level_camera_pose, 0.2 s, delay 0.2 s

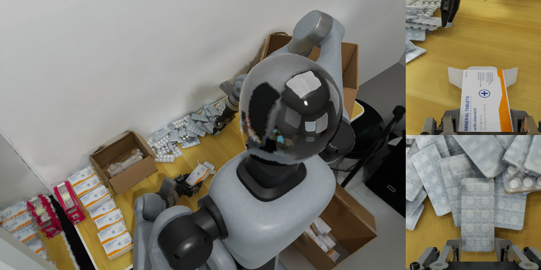R 62 1191 881, -34 94 -1, 71 26 65, 35. L -26 1189 645, 50 53 69, 81 0 -58, 52. Camera 1216, 0 81 59, 100 0 0
R515798470466594499571526565035 L494797411550553569581500442052

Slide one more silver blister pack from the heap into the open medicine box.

R517792465466594496556523579028 L494797411550553569581500442048
